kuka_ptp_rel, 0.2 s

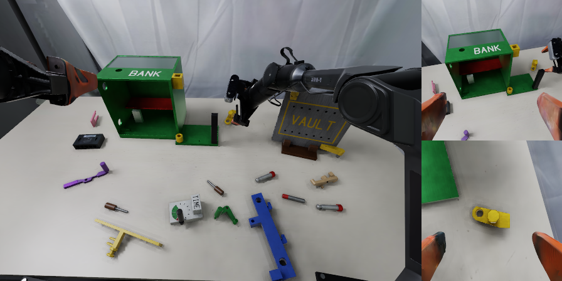R joints 14 131 -99 19 31 -74, 545 -113 89, 52 30 -80, 84 -32 43, 100. L joints -10 48 -51 2 36 -2, 263 221 350, 87 -20 -45, -25 -97 -4, 99. Camera -14 -12 481, 72 0 -70, 0 -100 0

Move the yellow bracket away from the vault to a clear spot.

R: PTP_REL {A1 0.00, A2 1.12, A3 -1.04, A4 0.52, A5 0.34, A6 -0.85}
L: PTP_REL {A1 0.11, A2 0.15, A3 -0.06, A4 -0.16, A5 -0.10, A6 0.18}
L: GRIP(99.8)
